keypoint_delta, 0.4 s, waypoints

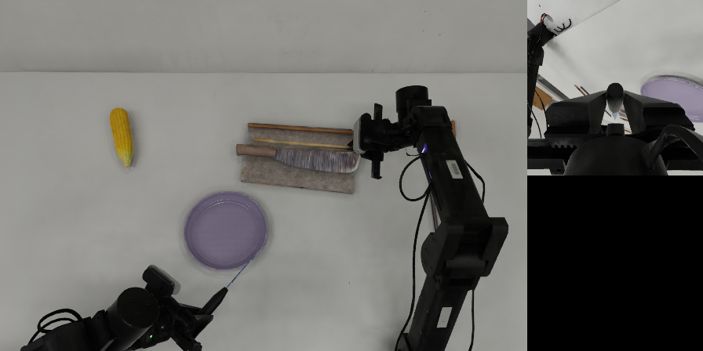R 206 788 482, -55 79 28, -11 26 -96, 7. L -116 740 92, 66 70 25, -71 48 52, 20. Camera 892, -1 89 46, 100 1 0

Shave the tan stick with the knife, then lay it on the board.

R526532550500499497502496512 L500500500514491490486510511
